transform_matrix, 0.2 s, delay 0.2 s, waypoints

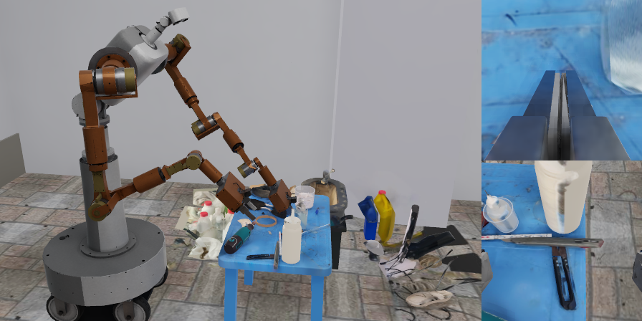R 462 -329 186, 70 0 -71, 1 -100 0, 69. L 616 -14 18, 56 -7 -82, -11 -99 1, 0. Camera 571 -1777 910, -10 93 -34, 99 10 0
right matrix: 0.709 0.007 0.705 0.462 0.006 -1.000 0.003 -0.329 0.705 0.002 -0.709 0.186; gripper: 0.069
left matrix: 0.818 -0.109 0.564 0.616 -0.085 -0.994 -0.069 -0.014 0.568 0.008 -0.823 0.018; gripper: 0.000

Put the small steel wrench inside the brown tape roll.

right matrix: 0.709 0.006 0.705 0.462 0.007 -1.000 0.001 -0.329 0.705 0.004 -0.709 0.186; gripper: 0.070
left matrix: 0.821 -0.147 0.552 0.614 -0.122 -0.989 -0.082 -0.009 0.558 0.000 -0.830 0.029; gripper: 0.009
